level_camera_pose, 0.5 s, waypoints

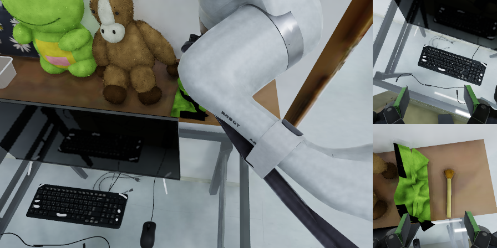R 84 382 448, 10 88 46, 98 0 -22, 87. L -510 561 174, -10 88 46, 97 -1 23, 88. Camera 557, 0 82 57, 100 0 0
R521596362510588546598500478087 L373640294490588546597499523088

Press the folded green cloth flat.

done
